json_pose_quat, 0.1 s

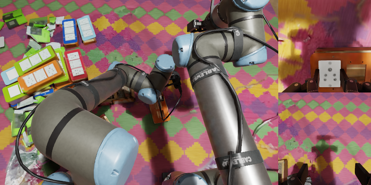R 548 -287 410, 47 0 -88, 2 -100 1, 88. L 439 -139 53, 0 0 -100, -97 -23 0, 42. Camera 25 -36 974, 42 -2 -91, 1 -100 2
{"right": {"position": [0.548, -0.287, 0.410], "rotation": [0.005, 0.970, 0.009, 0.243], "gripper": 0.088}, "left": {"position": [0.439, -0.139, 0.053], "rotation": [0.000, -0.785, 0.620, -0.001], "gripper": 0.042}}

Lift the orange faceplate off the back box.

{"left": {"position": [0.439, -0.139, 0.058], "gripper": 0.017}}
